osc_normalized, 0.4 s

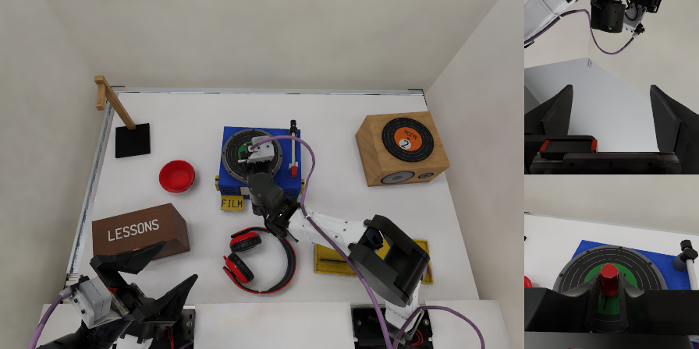R 430 58 165, 98 17 -7, 17 -99 2, 21. L 111 194 332, 75 -64 16, 66 72 -21, 88. Camera 35 49 887, 41 -2 -91, -1 -100 2

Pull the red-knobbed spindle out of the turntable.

[-0.077, -0.240, 0.281, -0.173, 0.164, 0.024, 1.00, 0.000, 0.000, 0.000, 0.000, 0.000, 0.000, -0.98]
